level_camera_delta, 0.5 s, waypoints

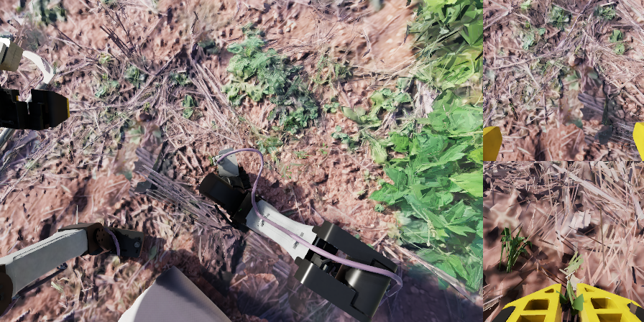R -42 740 123, -17 73 66, 96 -2 27, 10. L -382 421 194, 8 89 44, 99 -2 -15, 94. Camera 762, 0 98 19, 100 0 0

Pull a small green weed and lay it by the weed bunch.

R498497503502500501490
